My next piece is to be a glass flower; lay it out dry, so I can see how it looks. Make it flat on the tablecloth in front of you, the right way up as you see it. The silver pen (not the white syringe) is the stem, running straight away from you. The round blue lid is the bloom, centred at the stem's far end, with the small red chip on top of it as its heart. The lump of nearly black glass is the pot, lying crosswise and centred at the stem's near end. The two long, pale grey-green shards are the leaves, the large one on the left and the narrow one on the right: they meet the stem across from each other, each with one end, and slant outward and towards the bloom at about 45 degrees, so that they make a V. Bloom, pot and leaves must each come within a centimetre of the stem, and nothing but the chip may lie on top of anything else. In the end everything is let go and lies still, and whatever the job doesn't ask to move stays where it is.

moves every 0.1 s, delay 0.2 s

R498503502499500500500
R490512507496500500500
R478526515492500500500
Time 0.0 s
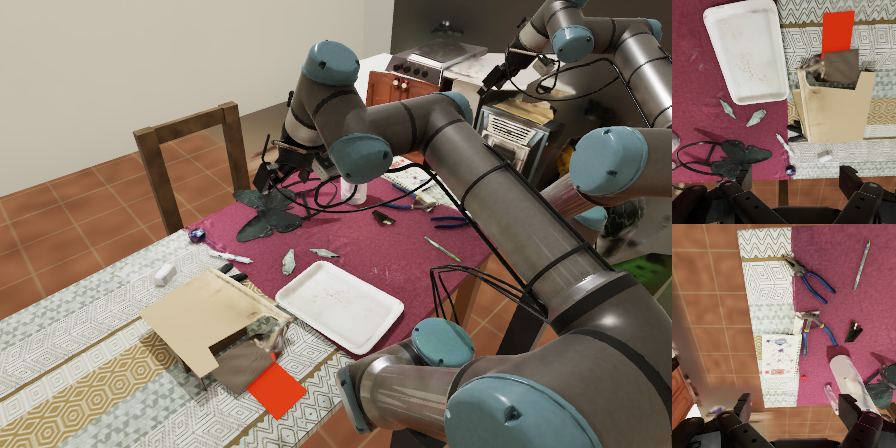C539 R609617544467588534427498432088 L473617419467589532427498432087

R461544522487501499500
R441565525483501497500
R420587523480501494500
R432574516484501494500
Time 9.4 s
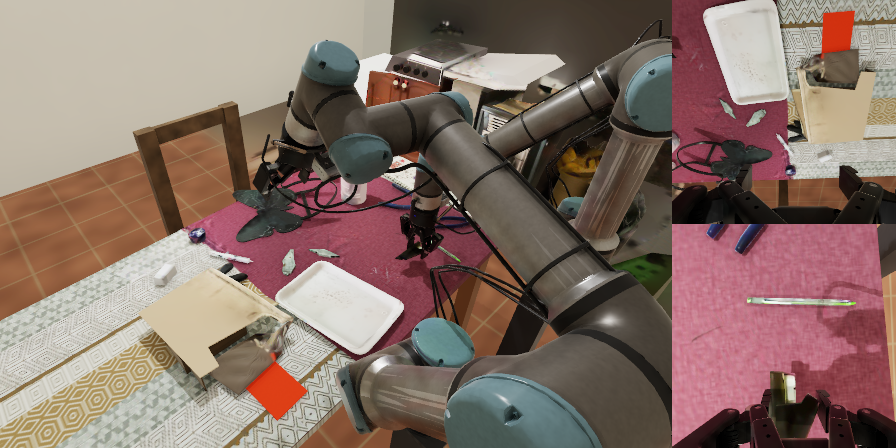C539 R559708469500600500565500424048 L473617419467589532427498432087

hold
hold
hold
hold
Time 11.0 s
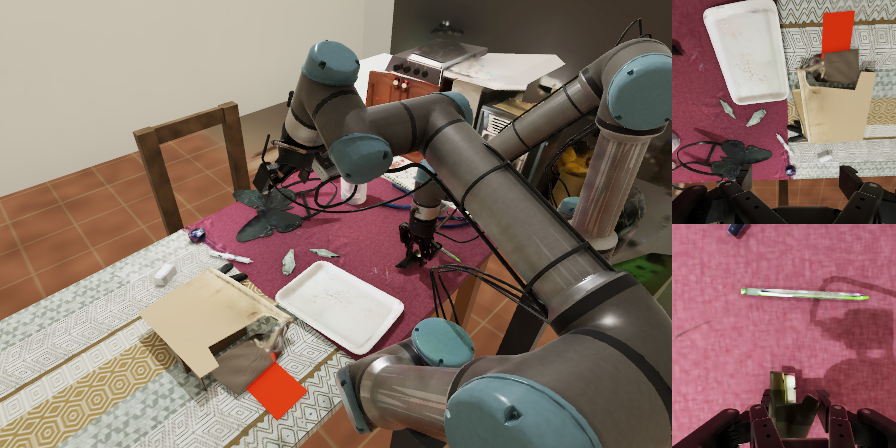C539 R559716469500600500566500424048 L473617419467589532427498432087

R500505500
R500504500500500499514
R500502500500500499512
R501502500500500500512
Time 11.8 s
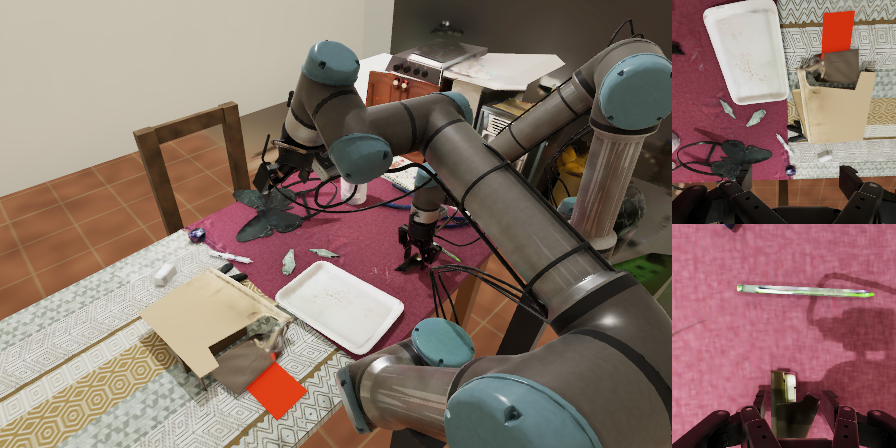C539 R559718469500600500565500424060 L473617419467589532427498432087

hold
hold
hold
hold
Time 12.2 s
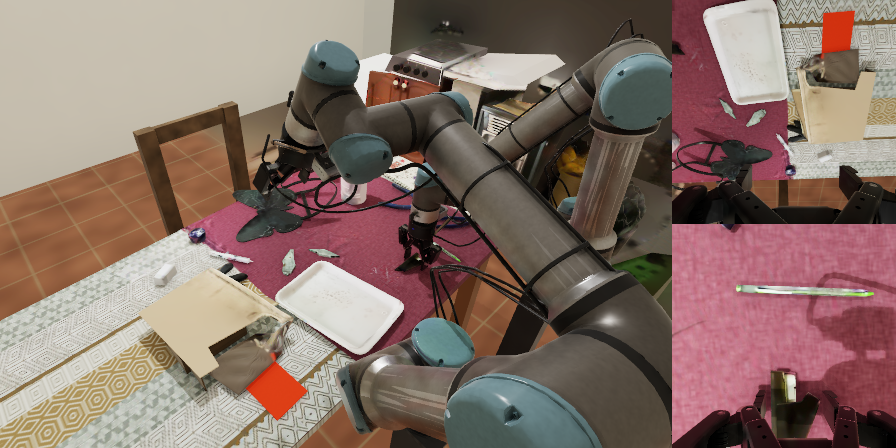C539 R559718469500600500565500424060 L473617419467589532427498432087

hold
R500489500
R500478500
R503466500
R507458500
R517453500500507500484
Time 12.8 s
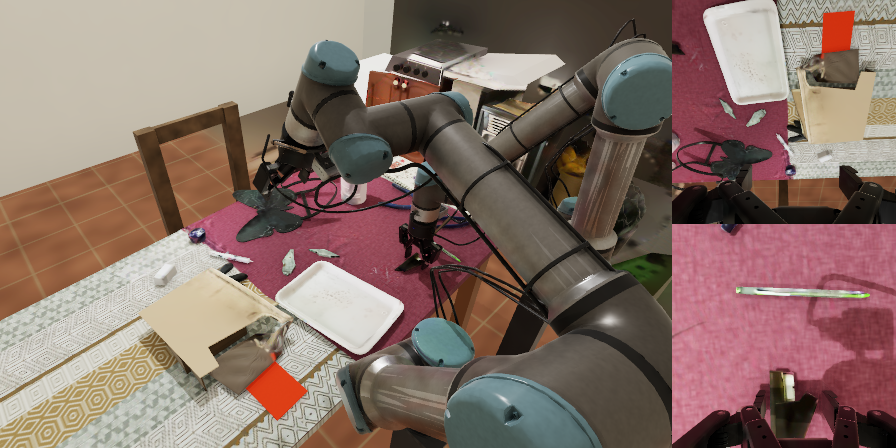C539 R559715469500600500565500424060 L473617419467589532427498432087

R526451500500515500484
R523462500500515500484
R517474500500512501490
R511486499500508500491
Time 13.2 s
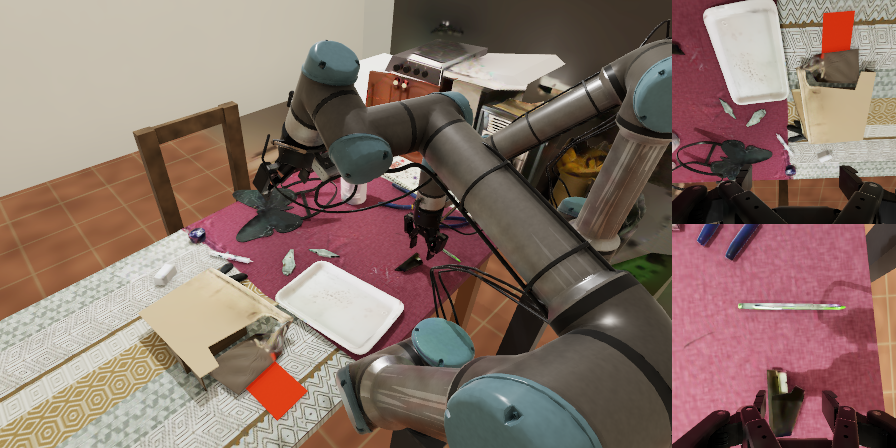C539 R563704469500600500559500420053 L473617419467589532427498432087

R506493500500504500500
R503497500
R502498500
hold
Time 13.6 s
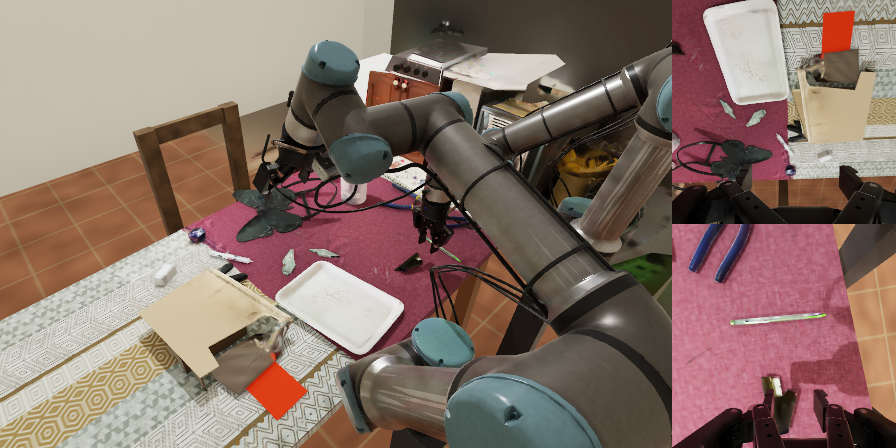C539 R566701469501600500554500416044 L473617419467589532427498432087

hold
hold
hold
hold
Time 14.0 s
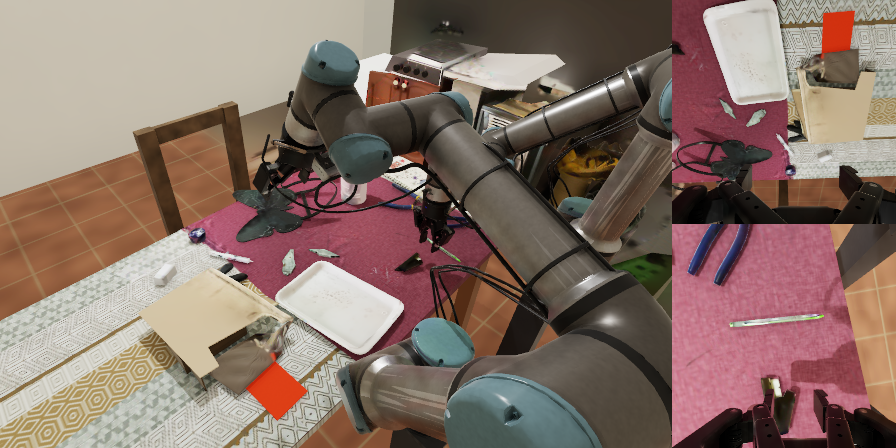C539 R566700469500600500553500415044 L473617419467589532427498432087

R500501501500501500500
R501501502500505500500
R503502505500511500500
R506502509500519500500
R509503512500526500500
R512503515500533501500
R514503518500540501500
R516504520500545501500
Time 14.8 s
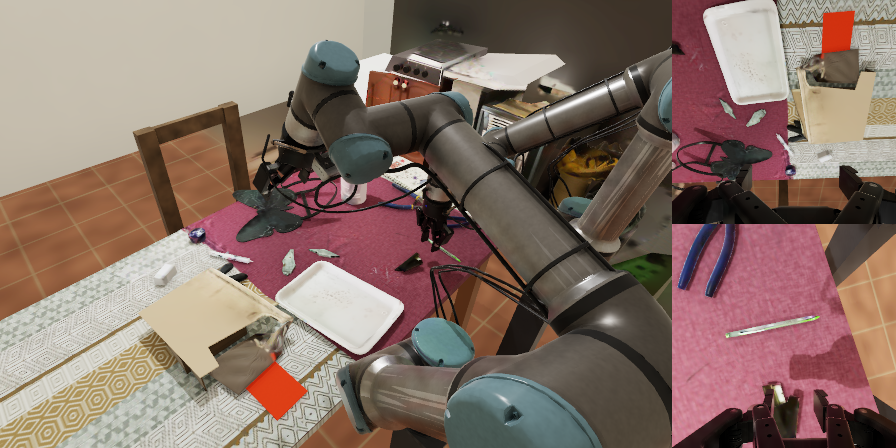C539 R568701471501600500539500408044 L473617419467589532427498432087

R518504521500549500500
R519505521500552500500
R520505521500553500500
R520505521500554500500
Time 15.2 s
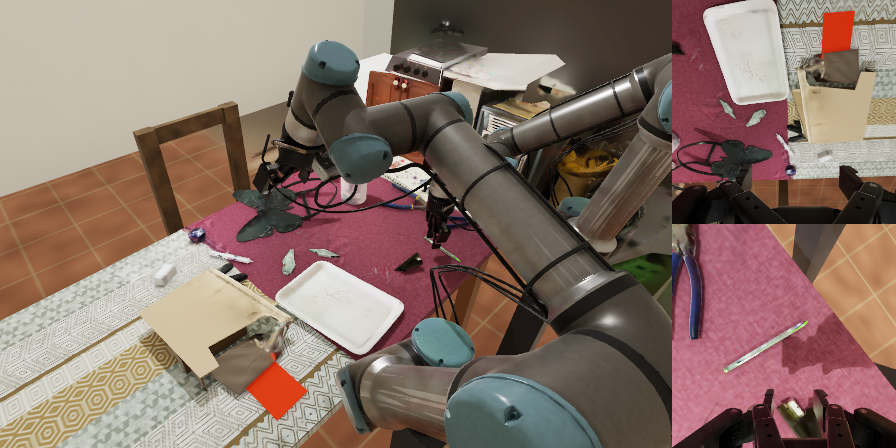C539 R572702476500600500502500400044 L473617419467589532427498432087

R520505520500553500500
R520505518500551500500
R519505516500547500500
R517505514500543500500
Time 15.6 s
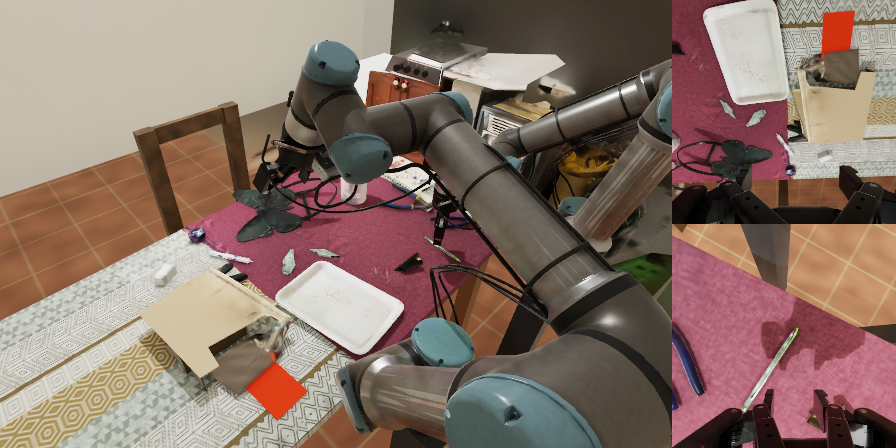C539 R577704481500600500458500409044 L473617419467589532427498432087

R514504512500537500500
R511503510500530500500
R508502507500522500500
R505501505500514500500
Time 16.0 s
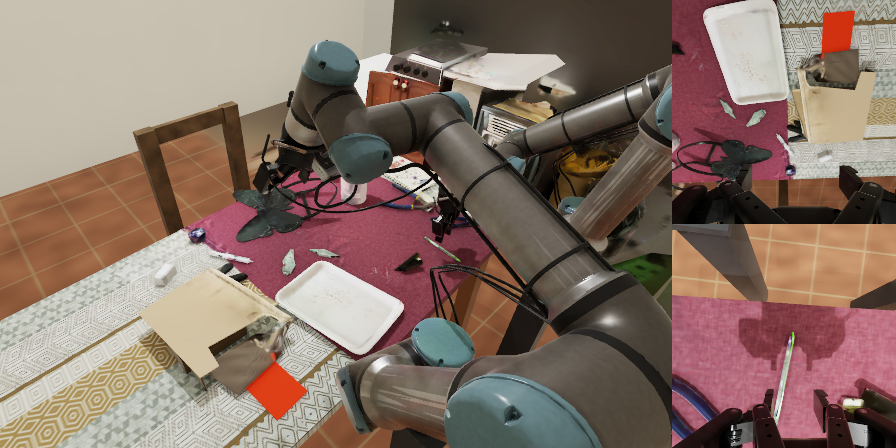C539 R581705484500600500430500429044 L473617419467589532427498432087

R503501502500508500500
R502500501500505501500
hold
hold
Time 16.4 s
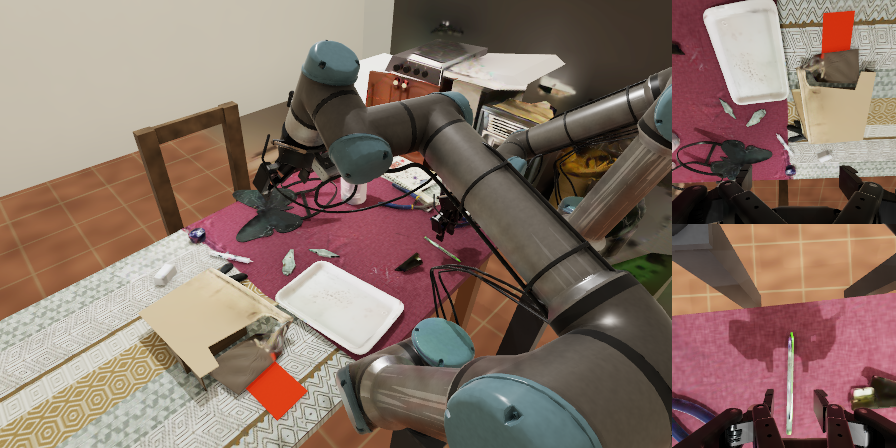C539 R582705485500600500422500437044 L473617419467589532427498432087

hold
hold
hold
hold
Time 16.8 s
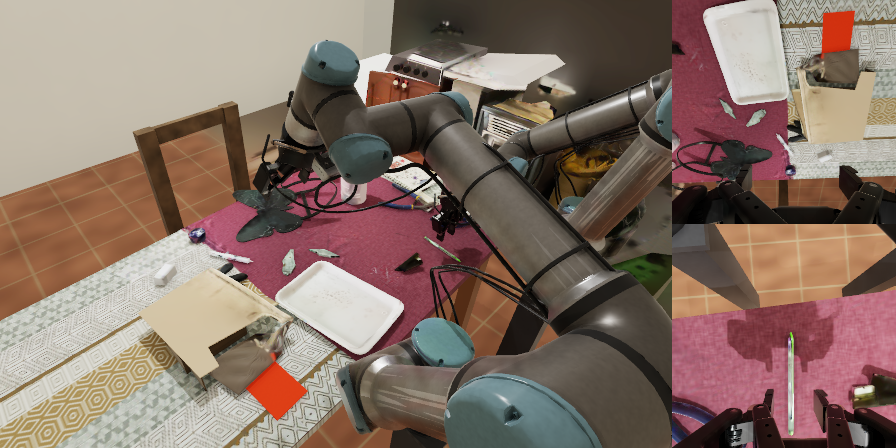C539 R582705485500600500421499439044 L473617419467589532427498432087

hold
R500505500500499499480
R500509500500499499480
R500513500500499499480
R501515500
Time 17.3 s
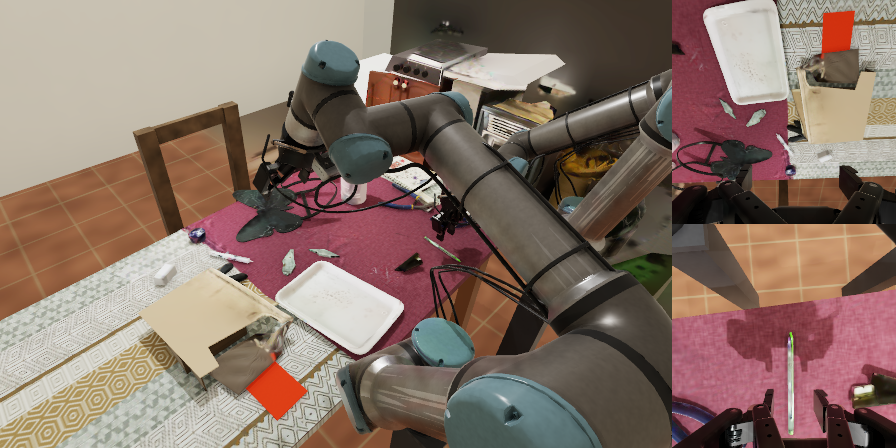C539 R582705485500600500421499439044 L473617419467589532427498432087

R501515499500500500488
R501515499
R501513499
R500512500
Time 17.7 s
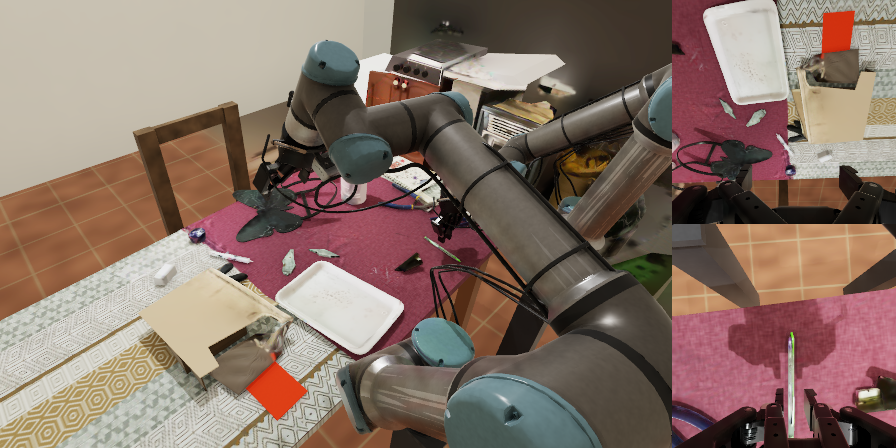C539 R582709485500600500421500438024 L473617419467589532427498432087

R500511500
R500510500
R501509500
R501508500
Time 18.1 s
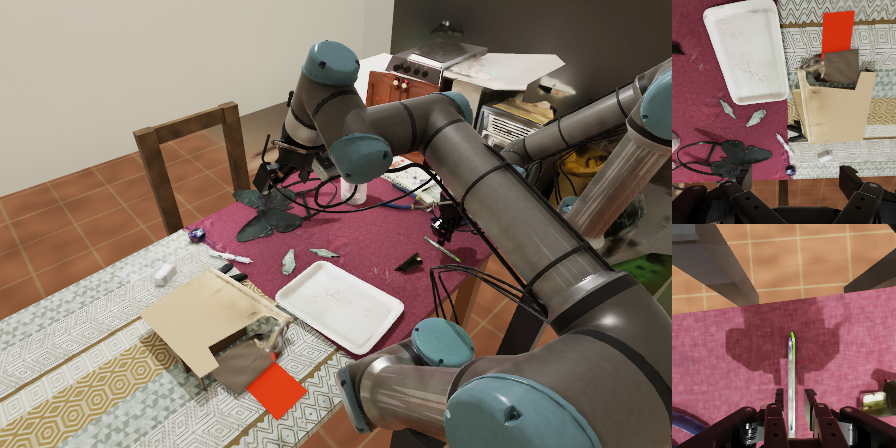C539 R582711485500600500421500438024 L473617419467589532427498432087

R501508499
R501507499
R501507499
R500506500
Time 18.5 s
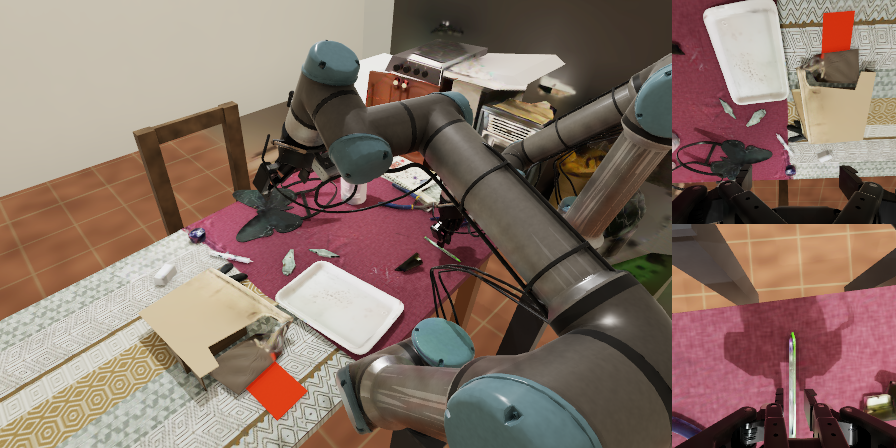C539 R582713485500600500421500438024 L473617419467589532427498432087

R500505500
R500505500
R500505500
R501505499
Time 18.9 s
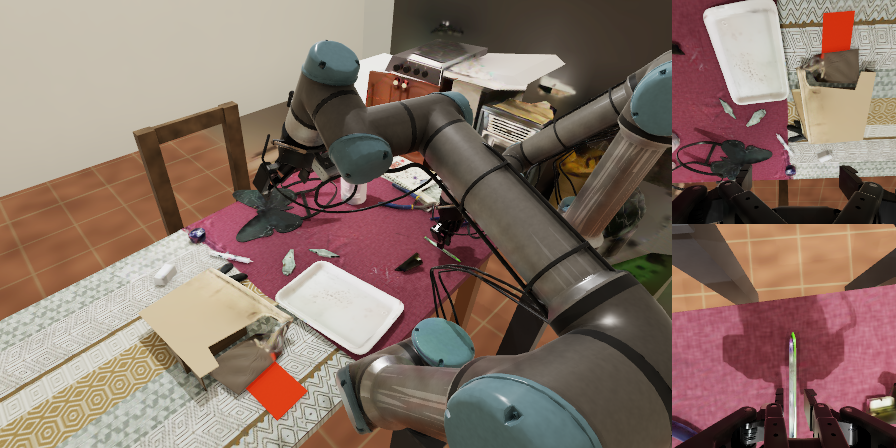C539 R582714485500600500421500438024 L473617419467589532427498432087

R501505499
R501505499
R501505500
R500505500
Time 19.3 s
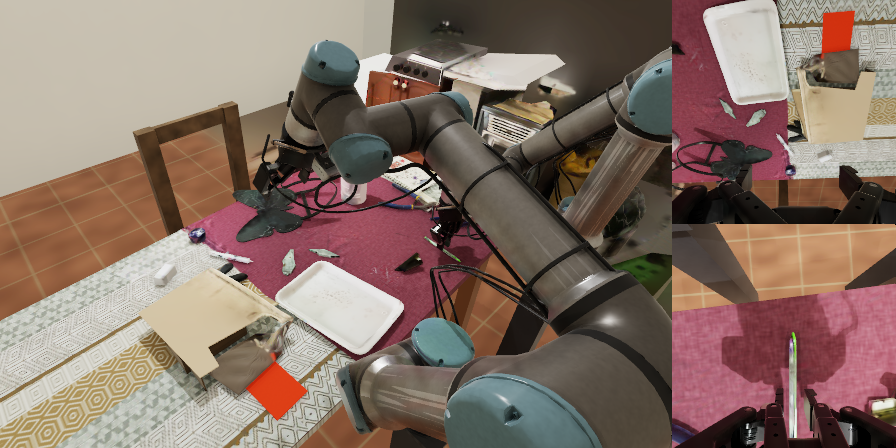C539 R582715485500600500421500438024 L473617419467589532427498432087

R500505500
R500504500
R500503500
R500502500
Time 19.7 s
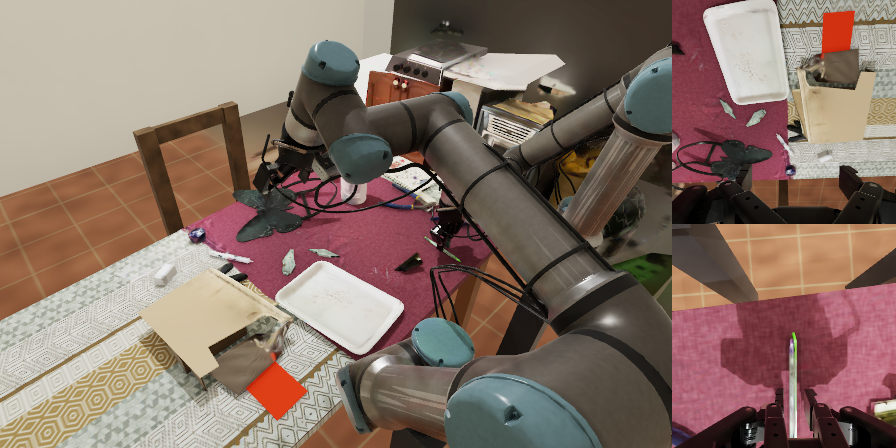C539 R582716485500600500421500438024 L473617419467589532427498432087

hold
hold
hold
hold
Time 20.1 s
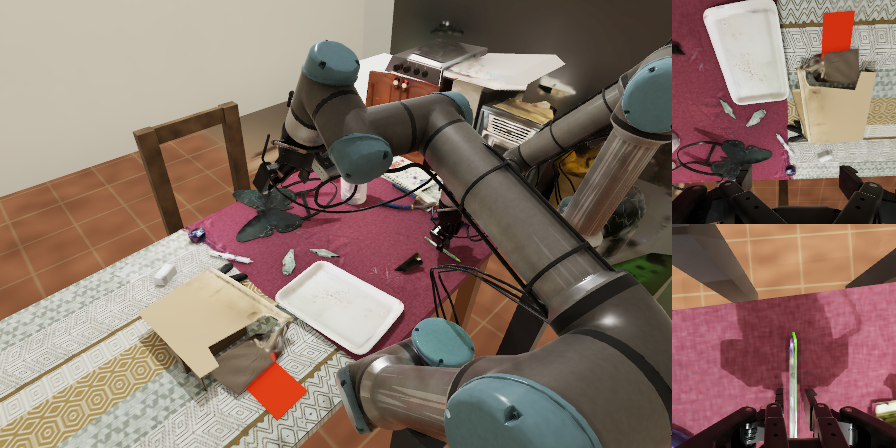C539 R582717485500600500421500438024 L473617419467589532427498432087

R501500499
R500501500
hold
R500501500
hold
R500501500
R500502500
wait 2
R500502500
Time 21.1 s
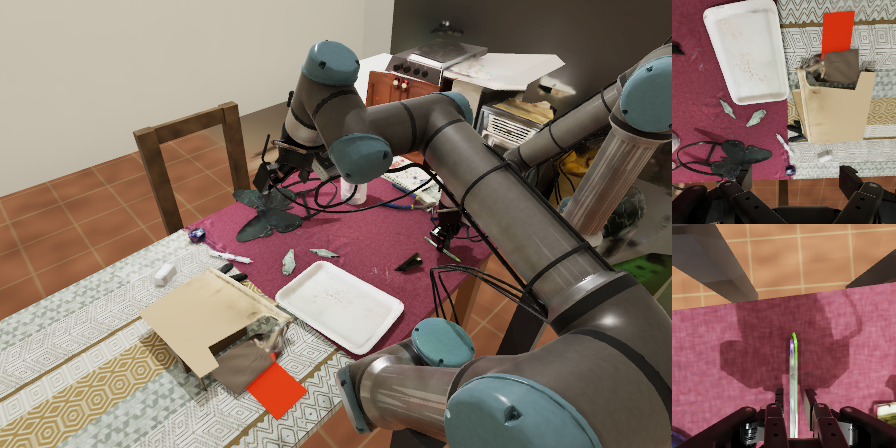C539 R582718485500600500421500438024 L473617419467589532427498432087

hold
hold
R500501500
R500501500
